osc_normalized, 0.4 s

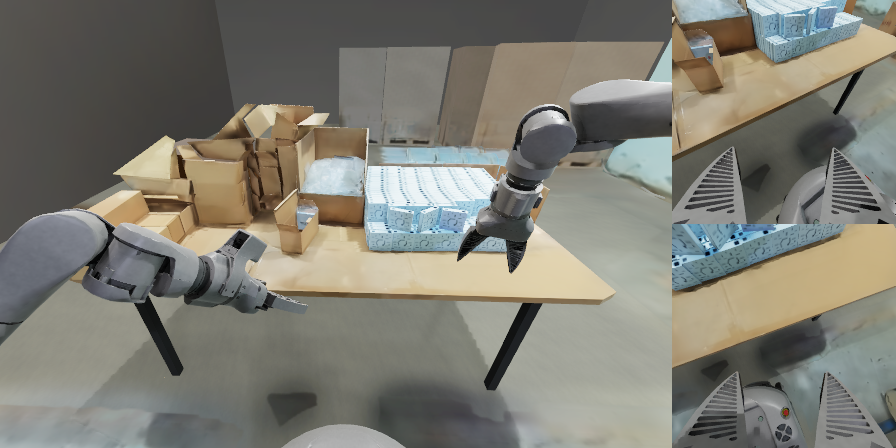R 419 -334 229, 23 -8 -97, -37 -93 0, 106. L 331 156 189, 56 -37 -74, -55 -83 0, 118. Base. Camera -118 24 649, 86 2 -51, 2 -100 0

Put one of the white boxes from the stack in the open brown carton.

[0.000, 0.000, 0.000, 0.000, 0.000, 0.000, -0.77, 0.000, 0.000, 0.000, 0.000, 0.000, 0.000, -0.97, 0.122, 0.041, 0.000]
